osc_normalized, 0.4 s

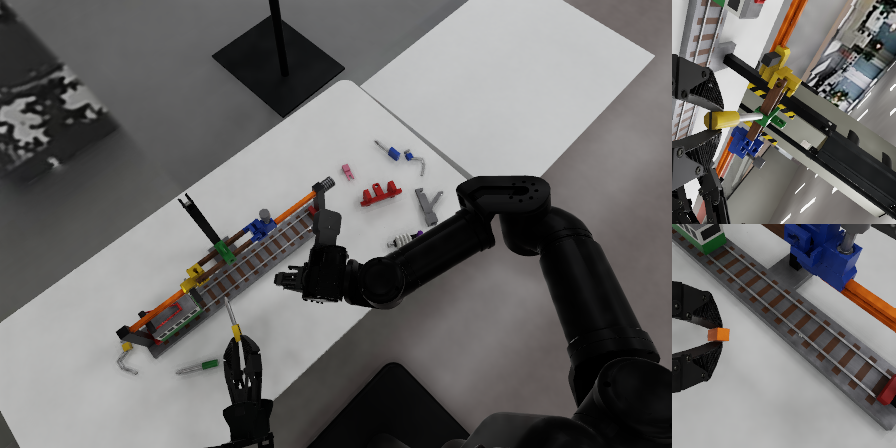R 497 -83 124, 44 17 -88, -68 -58 -44, 11. L 456 77 169, 84 -54 2, -47 -71 53, 15. Camera 242 6 1053, 28 -27 -92, -69 -72 0

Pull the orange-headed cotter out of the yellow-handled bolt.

[0.000, 0.000, 0.000, 0.000, 0.000, 0.000, 1.00, 0.040, -0.013, 0.012, -0.406, 0.166, 0.075, 1.00]
